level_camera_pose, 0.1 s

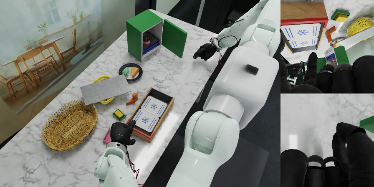R 329 1007 978, -97 20 -16, -14 -94 -32, 0, tips 16 -138 190, 7 -147 182, -9 -130 105, 7 -131 92, 23 -123 99. L -50 925 421, 28 92 28, -13 -26 96, 58, tips -44 110 208, -44 184 193, -21 130 100, -12 126 86, 11 123 92. Camera 1079, 0 82 57, 100 0 0
R582752494403520484486406468000t500500500i500500500m500500500r500500500l500500500 L487731355528592528487474596058t500500500i500500500m500500500r500500500l500500500

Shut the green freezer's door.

R581751503402515484489404475000t503499499 L487731355528592528487474596059
